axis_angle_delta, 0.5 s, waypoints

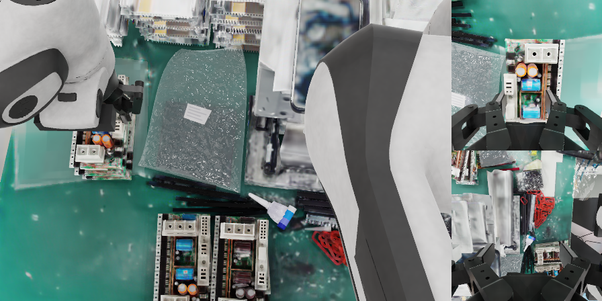R 338 -157 321, 0 -1 -100, -100 2 0, 85. L 434 214 87, 0 0 -100, -8 100 0, 49. Camera 118 8 874, 33 3 -94, 9 -100 0

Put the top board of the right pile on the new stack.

left position: -0.1 0.0 0.2; rotation: -0.84 -0.13 0.53 0.1; gripper: 6.7
